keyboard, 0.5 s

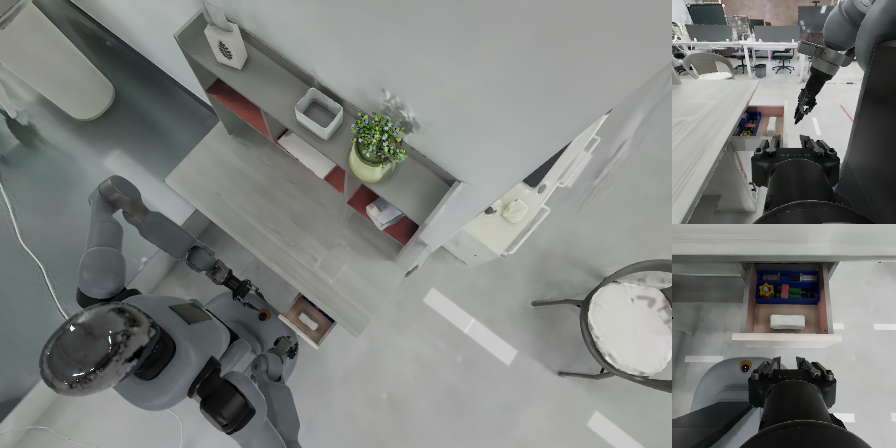R -163 1696 -45, 21 94 27, 79 0 -62, 31. L -278 1603 85, 68 49 -54, -62 -1 -79, 40. Camera 1611, 0 97 25, 100 0 0

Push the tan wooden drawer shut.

R> d12 w15 i1 l1 x1
